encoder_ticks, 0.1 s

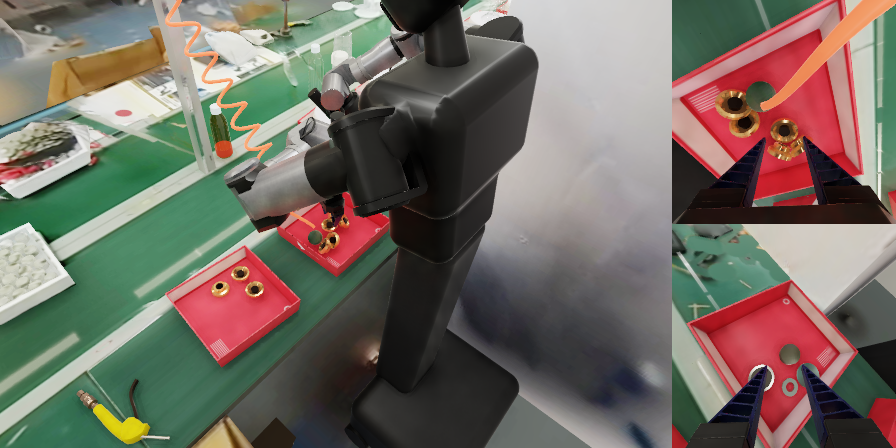R joints -80 -38 100 -61 -99 94 75, 278 -289 79, -55 -44 -71, -77 60 22, 51. L joints -56 30 -68 -104 53 87 -63, 255 25 46, 0 0 -100, 94 -35 0, 57. Camera -317 657 942, 44 -51 -73, -74 -67 2
1138,1618,3181,1349,925,3118,2901,51,1416,2388,1269,860,2653,3041,1334,57

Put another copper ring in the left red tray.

1138,1618,3180,1349,925,3118,2901,51,1418,2385,1268,866,2650,3038,1335,58
